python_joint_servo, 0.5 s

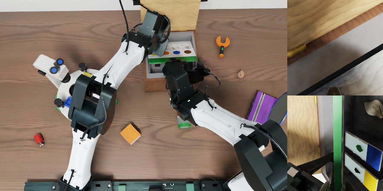R joints 34 97 51 15 27 105, 425 -62 157, 89 4 -46, -46 -1 -89, 11. L joints -28 134 110 -30 0 1, 532 -14 109, 53 -27 -80, -45 -89 0, 0. Camera 19 23 914, 35 2 -94, 0 -100 -2
right.servo_j([0.595, 1.689, 0.887, 0.267, 0.463, 1.839])
right.gripper.move(0.011)
left.servo_j([-0.481, 2.336, 1.920, -0.527, 0.003, 0.016])
left.gripper.move(0.000)

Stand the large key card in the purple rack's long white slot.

right.servo_j([0.595, 1.694, 0.882, 0.271, 0.456, 1.836])
right.gripper.move(0.000)
left.servo_j([-0.482, 2.337, 1.924, -0.540, 0.001, 0.015])
